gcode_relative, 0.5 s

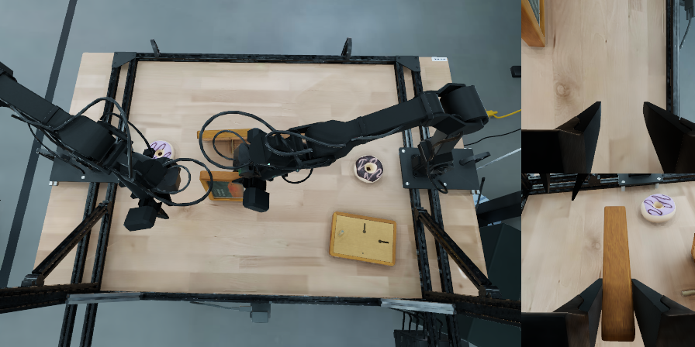R -82 61 165, -4 73 -68, 100 -2 -9, 21. L -160 229 140, -39 -32 -86, -91 3 41, 34. Camera -299 -6 884, 30 1 -95, 2 -100 -1

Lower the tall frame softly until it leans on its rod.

T1 G91 G1 X26.3 Y-0.5 Z-3.9 A0.3 B9.3 C-0.1 S0.0
T2 G91 G1 X-17.7 Y0.9 Z22.3 A-0.4 B-4.0 C0.3 S38.9
